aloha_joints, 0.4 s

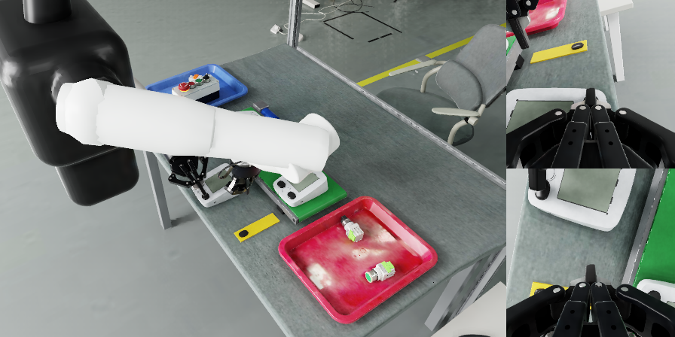R joints -75 -33 119 -108 48 -10 39, 306 -122 81, 11 22 -97, 94 28 17, 0. L joints -27 24 -84 -89 -80 -12 2, 223 -34 41, 10 -89 -44, -97 1 -24, 0. Camera -60 -775 870, 37 62 -69, 86 -52 0
[-0.465, 0.414, -1.469, -1.559, -1.392, -0.205, 0.032, 0.00, -1.302, -0.577, 2.077, -1.880, 0.838, -0.180, 0.687, 0.00]

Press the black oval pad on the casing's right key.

[-0.470, 0.395, -1.464, -1.601, -1.375, -0.202, -0.048, 0.00, -1.302, -0.577, 2.077, -1.880, 0.838, -0.180, 0.687, 0.00]
